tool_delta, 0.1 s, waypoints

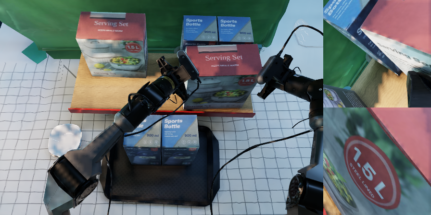R 303 679 462, -44 56 70, 55 -45 70, 0. L 63 680 456, 40 57 72, 56 47 -68, 0. Camera 964, 0 90 44, 100 0 0

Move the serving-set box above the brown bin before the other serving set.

R568490484508505497500 L548497461497515501500
